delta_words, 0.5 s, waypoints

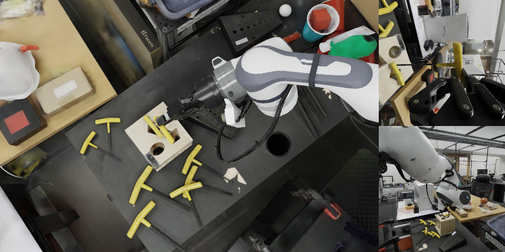R -53 1068 160, -84 30 -44, -31 -95 -6, 14. Camera 1387, 1 99 14, 100 -1 0

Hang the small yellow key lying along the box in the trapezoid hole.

R right 11 down 20 near 5 tipnear 1 tipleft 3 close 14
